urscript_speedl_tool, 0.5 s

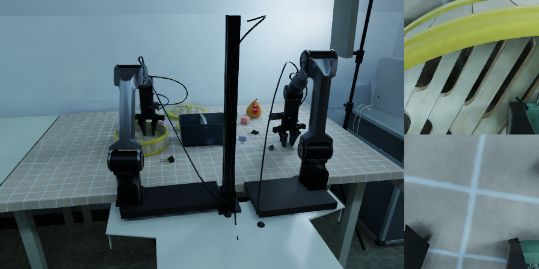R 356 552 1138, 1 100 -2, 95 0 31, 32. L -233 526 1198, 0 100 -2, 99 0 -11, 32. Camera 565, 0 41 91, 100 0 0

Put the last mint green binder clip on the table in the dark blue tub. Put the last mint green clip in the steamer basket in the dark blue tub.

speedl(in_tool([0.021, -0.032, -0.080, 0.02, 0.04, -0.24]), a=5) # right
rq_move(198) # right
speedl(in_tool([0.000, 0.000, -0.077, 0.01, 0.14, 0.00]), a=5) # left
rq_move(201) # left
